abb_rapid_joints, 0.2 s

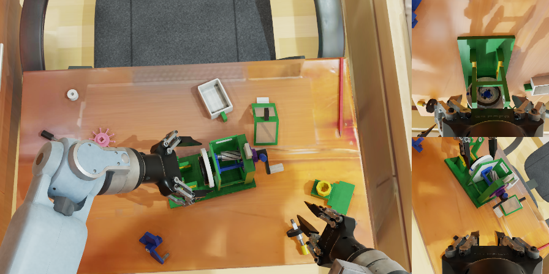R joints 15 45 -133 117 46 1 64, 283 -186 86, 63 31 -71, 76 -43 48, 27. L joints 59 -77 -14 -91 -151 -14 -65, 377 -16 67, 17 -69 -70, 98 19 4, 89. Camera 102 -2 1099, 31 -2 -95, -5 -100 0
T_ROB_R: MoveAbsJ [14.8,45.4,-132.7,116.6,46.4,1.3,63.7], vmax, fine, tool0;
T_ROB_R: g_MoveTo 27.5;
T_ROB_L: MoveAbsJ [58.9,-77.1,-13.6,-91.1,-150.8,-14.1,-65.3], vmax, fine, tool0;
T_ROB_L: g_MoveTo 89.2;

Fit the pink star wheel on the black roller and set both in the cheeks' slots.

T_ROB_R: MoveAbsJ [11.4,41.3,-129.6,118.3,48.1,5.9,63.3], vmax, fine, tool0;
T_ROB_R: g_MoveTo 28.3;
T_ROB_L: g_MoveTo 89.8;
